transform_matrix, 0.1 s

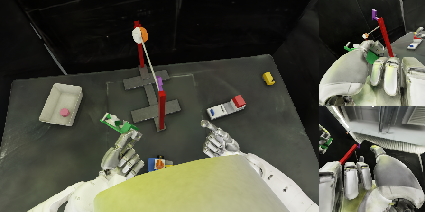R 339 -157 194, 12 51 85, -66 -60 45, 40, tips -53 -71 200, -48 -119 199, -27 -77 97, -7 -79 92, 11 -86 82. L 355 72 225, 69 -67 29, 3 -37 -93, 30, tips -49 74 196, -49 114 195, -27 78 98, -6 80 93, 13 86 84. Camera 171 32 800, 41 -7 -91, -17 -99 0
right matrix: -0.738 -0.664 0.119 0.339 0.618 -0.595 0.513 -0.157 -0.270 0.452 0.850 0.194; gripper: 0.040; thumb: -0.053 -0.071 0.200; index: -0.048 -0.119 0.199; middle: -0.027 -0.077 0.097; ring: -0.007 -0.079 0.092; little: 0.011 -0.086 0.082
left matrix: -0.726 0.026 0.687 0.355 -0.646 -0.370 -0.668 0.072 0.237 -0.929 0.286 0.225; gripper: 0.030; thumb: -0.049 0.074 0.196; index: -0.049 0.114 0.195; middle: -0.027 0.078 0.098; ring: -0.006 0.080 0.093; little: 0.013 0.086 0.084

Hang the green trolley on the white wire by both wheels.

right matrix: -0.738 -0.664 0.119 0.340 0.619 -0.596 0.512 -0.157 -0.269 0.452 0.851 0.194; gripper: 0.042
left matrix: -0.726 0.032 0.687 0.357 -0.648 -0.368 -0.667 0.073 0.232 -0.929 0.287 0.225; gripper: 0.000; ring: -0.005 0.079 0.094
